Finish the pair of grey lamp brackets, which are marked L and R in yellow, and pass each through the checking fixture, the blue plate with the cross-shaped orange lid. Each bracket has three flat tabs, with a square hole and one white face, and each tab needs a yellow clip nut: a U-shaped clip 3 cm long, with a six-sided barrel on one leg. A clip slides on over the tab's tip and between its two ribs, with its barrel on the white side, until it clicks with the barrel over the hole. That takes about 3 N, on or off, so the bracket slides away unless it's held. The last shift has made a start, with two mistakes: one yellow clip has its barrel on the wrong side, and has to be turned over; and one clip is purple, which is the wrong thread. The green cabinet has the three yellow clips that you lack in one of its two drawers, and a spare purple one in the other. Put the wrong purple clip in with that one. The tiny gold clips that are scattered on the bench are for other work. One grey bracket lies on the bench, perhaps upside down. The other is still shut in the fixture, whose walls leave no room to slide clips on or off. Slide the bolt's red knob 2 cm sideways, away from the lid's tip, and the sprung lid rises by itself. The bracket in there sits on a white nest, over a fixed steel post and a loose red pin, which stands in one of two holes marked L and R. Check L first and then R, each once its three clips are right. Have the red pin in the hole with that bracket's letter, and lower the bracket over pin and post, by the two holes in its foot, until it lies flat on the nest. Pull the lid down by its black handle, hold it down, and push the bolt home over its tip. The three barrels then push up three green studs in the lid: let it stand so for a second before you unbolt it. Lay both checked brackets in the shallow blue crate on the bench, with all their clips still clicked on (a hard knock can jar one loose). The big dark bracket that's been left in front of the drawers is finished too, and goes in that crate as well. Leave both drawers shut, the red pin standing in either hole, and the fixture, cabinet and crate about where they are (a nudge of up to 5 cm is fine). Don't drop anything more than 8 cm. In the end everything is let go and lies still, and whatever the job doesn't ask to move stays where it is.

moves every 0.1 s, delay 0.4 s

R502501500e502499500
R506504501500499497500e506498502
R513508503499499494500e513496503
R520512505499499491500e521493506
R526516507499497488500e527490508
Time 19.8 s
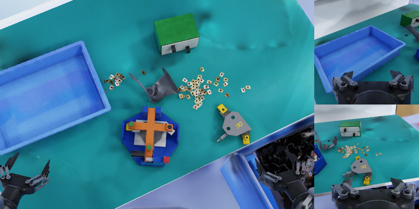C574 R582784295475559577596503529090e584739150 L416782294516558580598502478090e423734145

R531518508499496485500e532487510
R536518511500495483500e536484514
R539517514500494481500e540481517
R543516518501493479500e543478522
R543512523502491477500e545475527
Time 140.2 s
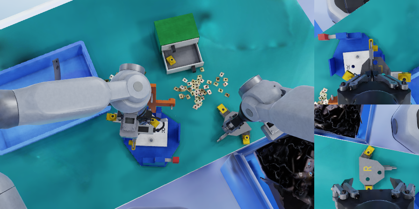C574 R563796321497600508421503439088e606651276 L485786317500600500401500510004e409670290

L462497502500504500497
L475498500
L475498501500502500497e488493485
L470498501500504500497e486492482
L461499502501504501497
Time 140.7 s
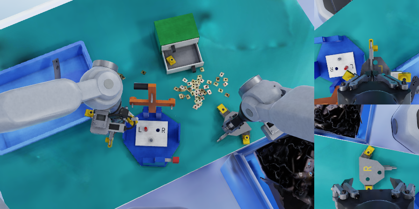C574 R563796321497600508421503439088e606651276 L470785318500600499401500517004e397669282

L474500501
L476500500500502500497
L470500501500504500497e498478486
L462500503500503500497e512452488
L469498503
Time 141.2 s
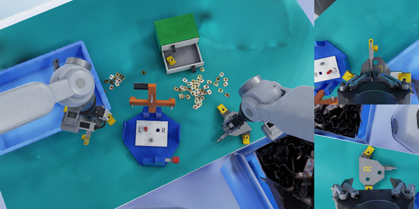C574 R563796321497600508421503439088e606651276 L453785319500600500403500522004e389666272

L467500502500502502497
L467503501500504500497e513471494
L458502502500503502497e512474493
L470500502
L471502502500502501497
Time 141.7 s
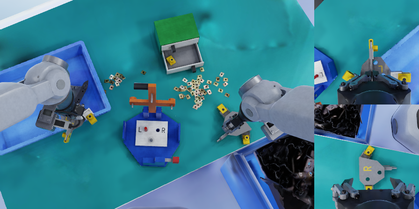C574 R563796321497600508421503439088e606651276 L441785321502600500404502529004e390656267

L468503502500504500497e499494494
L460504502500502500497e498495493
L472502503
L473503503501502501497
L469505502501504500497e504495501
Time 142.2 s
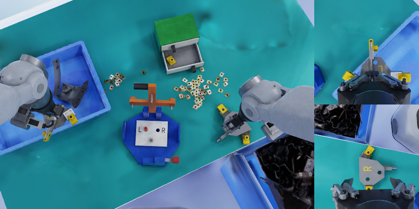C574 R563796321497600508421502439088e606651276 L426786322500600500406501534004e392649265

L462507502500503500497e509492504
L470503502
L473508502500501501497
L472514502500503500497e509501512
L468516500500502500497e514499517
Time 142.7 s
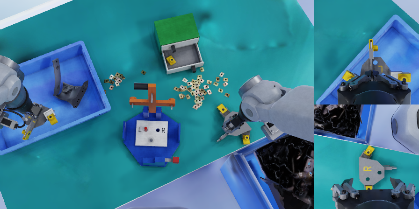C574 R563796321497600508421502439088e606651276 L409789323501600500409501540004e392648264

L477522499
L487528499
L495529497499501501497e508514520
L498516500e511505516
L498512499
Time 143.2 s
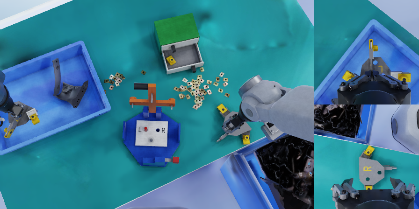C574 R563796321497600508421502439088e606651276 L398794325501600501410501543004e396648268

L498514500
L500515499
L501511501
L501509501e506504508
L501506501e507502508
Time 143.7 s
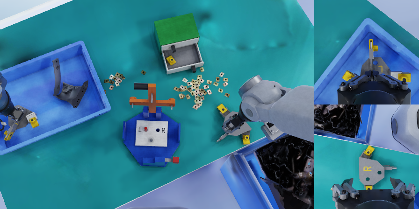C574 R563796321497600508421502439088e606651276 L395804325500600500410500544004e398653275

L499505499
L499506499
L499507499
L500507500
L501504501
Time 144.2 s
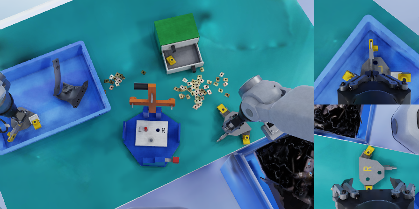C574 R563796321497600508421502439088e606651276 L396809325500600500410500544004e400656278

L501502501
hold
hold
hold
hold
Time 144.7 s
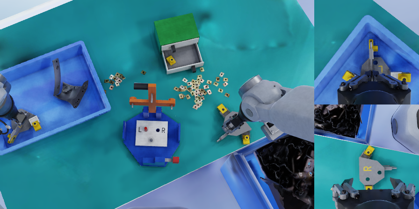C574 R563796321497600508421502439088e606651276 L395812324500600500410500544004e400658279

hold
hold
hold
L501500500500500500517
L501500500500500500517
L500500499500500499514
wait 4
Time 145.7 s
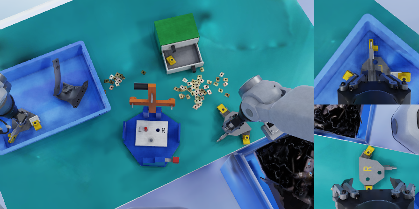C574 R563796321497600508421502439088e606651276 L395812325500600500410500544017e400658279

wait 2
L500483500
L500467500
L501458502
L502459500
L515470499501498500500e515472491
L527480498502497500500e519476497
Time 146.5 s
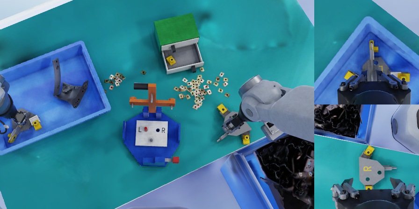C574 R563796321497600508421502439088e606651276 L395808325501600500410501544019e400656278

L536492494502497500500
L537499495502496500500
L541502495502497499500
L527501498
L527501497501498500500e515494506
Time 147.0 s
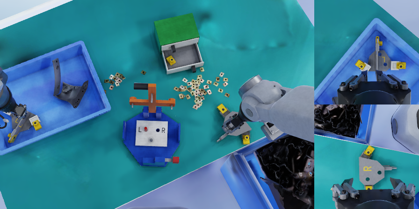C574 R563796321497600508421502439088e606651276 L402793325500600503409499541019e405643272

L532501498502496500500e518494508
L541502495501498499500
L526502495
L526502496501498500500
L531503497502496500500
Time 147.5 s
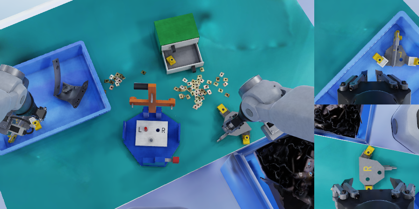C574 R563796321497600508421502439088e606651276 L417793324500600507406498534019e410640273

L542503494502498499500
L526502495
L527503495500498499500
L532503497502496500500
L541503495502497499500
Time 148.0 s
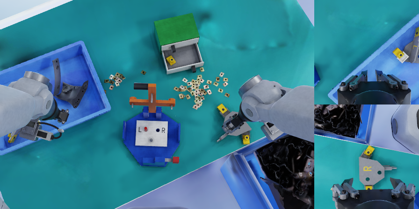C574 R563796321497600508421502439088e606651276 L432794323500599510404497528019e416638276

L527502494
L526502495501499499500
L532503496502497500500e504507508
L541504493501497499500e505509510
L528502495
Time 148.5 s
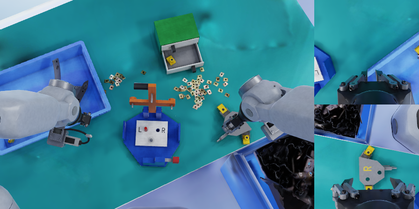C574 R563796321497600508421502439088e606651276 L446795321501599514403498523019e421639279

L526502496501499499500
L531502496502497500500
L541503493502497499500e506514512
L526502495e494514508
L527503494500498498500
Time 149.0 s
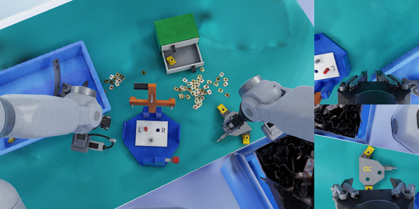C574 R563796321497600508421502439088e606651276 L460796320501598518401498516019e425642283

L533503496501497499500
L539503496502498499500
L526501497e497517509
L520501497501499499500e490519508
L521502497501497498500
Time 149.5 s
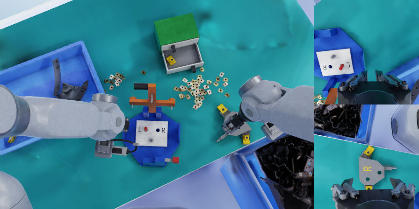C574 R563796321497600508421502439088e606651276 L473797319501598520401498511019e427646287

L521502496
L517501497500499499500e499514507
L513501499e493516506
L512501498
L510500499501499499500
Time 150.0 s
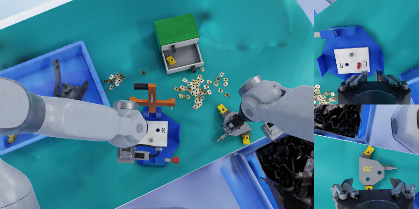C574 R563796321497600508421502439088e606651276 L485797317501597523400499507019e429652291

L509500499
L509501497e495514505
L509501497e492516505
L508501497
L505500498
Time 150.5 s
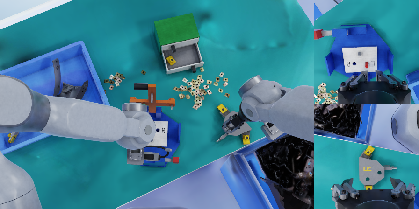C574 R563796321497600508421502439088e606651276 L491797317502597525400500505019e429656293

L502500499
hold
hold
hold
hold
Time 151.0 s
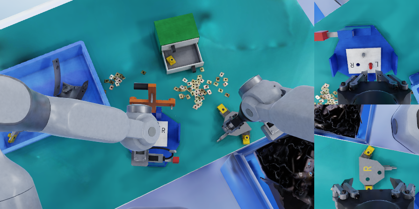C574 R563796321497600508421502439088e605651277 L493798316502597524400500505019e428660295

hold
R498510501500499501500 L500509502
R496520502 L500519505499499500500
R497523501e485508517 L499521505
R497520503e482505516 L498518505e495522506
R500518502 L499516504e493523505
R501517500 L500516502
R501510500 L500509501
R500503501 L500503500
R500500502500499500469 L499501500500500500481
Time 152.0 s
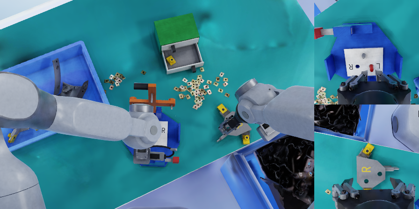C574 R561805322496600508421502438088e601655282 L493806319501597524400500504019e429667298

R500500502500499500470 L499501500500500500481
R500500501500500500478 L499501500500500500489
R500500500500500500486 L500501500500500500491
R500500500500500500486 L500501500500500500491
R500500500500500500486 L500500500500500500491
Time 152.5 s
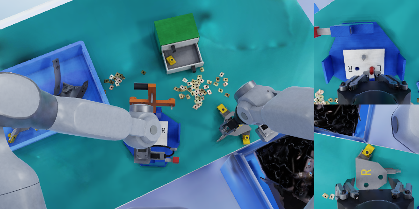C574 R561808322495600508421501438076e601657284 L494808319501597523400501504010e428671298

R500496500 L500495500
R500491500e494489498 L500490500
R499482500e493481493 L501486500e489498496
R500476501 L501486500e488500496
R500474501 L508492499
R500477500 L512497498
R500481500e491480491 L512499499
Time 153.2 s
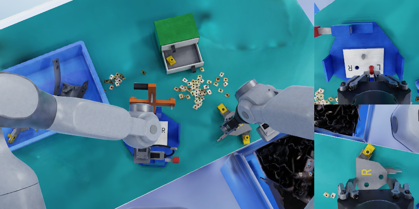C574 R561805322495600507421501439072e600655283 L493806319501597524400500504010e428670298

R500485499e487481494 L509499500e500509502
R501491500 L505499500e496510501
R501497500 L507500500
L507500500
Re489494502 L507500500
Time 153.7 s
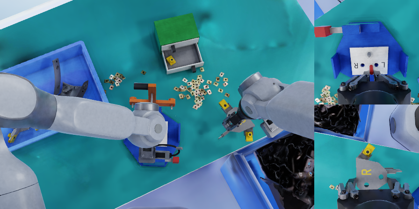C574 R561794322495600508421501438072e598646278 L498803319501597524400500504010e428671298

Re487493502 L506500500e499510502
L506500500e497512502
L507500499
L506500500
L504500500
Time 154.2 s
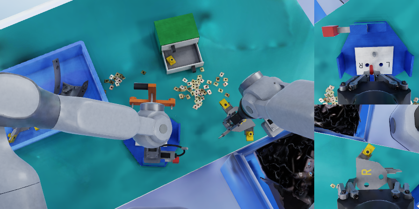C574 R561793322495600508421501438072e595643278 L500803319501597524400500504010e428674299

Re493496501
Re493497501 Le496506500
Le496505500
hold
hold
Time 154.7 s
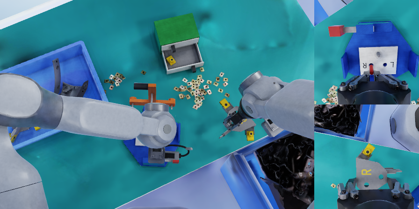C574 R561793322495600508421501438072e593642278 L503804319501597524400500504010e428677300

hold
L500500501
L500501501
L500503501
L500505500
L500505500e495512500
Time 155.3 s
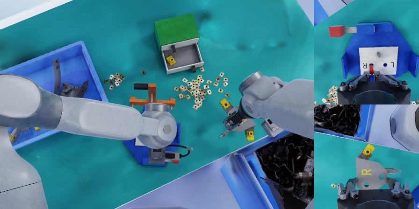C574 R562793322495600508421501438072e592641278 L503804319501597524400500504010e428678300

L499506499e494514500
L500505499
L500504500
L500503500
hold
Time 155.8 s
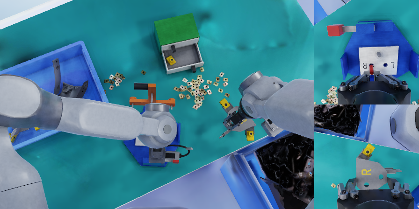C574 R562793322495600508421501438072e592641278 L503805319501597524400500504010e427680300

hold
hold
L500503500
L500506500
L500505500500500500514
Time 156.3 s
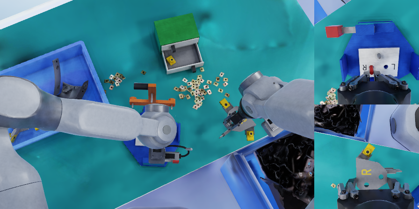C574 R562793322495600508421501438072e592641278 L503807319501597523400500504010e427683300

L500502500500500500513
L500500500500500500511
hold
hold
hold
hold
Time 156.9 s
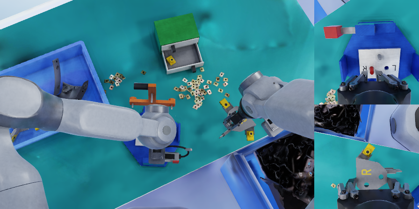C574 R562793322495600508421501438072e592641278 L503808319502597523400501504020e427683300

L500485497
L500471494
L502471496
Re494497501 L502471496501500498500e487490493
Re493497501 L500467495e483488491
L502475497
L503483498501499492493
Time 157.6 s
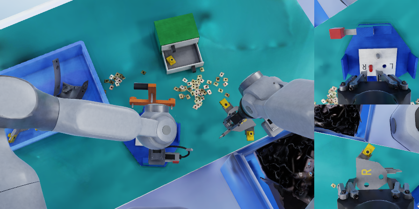C574 R562793322495600508421501438072e592641278 L503802317501597523400500503021e425680299

L501487496501497486493
L499486497501495482494
L501488495500495481500
R492495498499497507490 L499490495500495481500
R484490496499494515490 L500491494499496481500
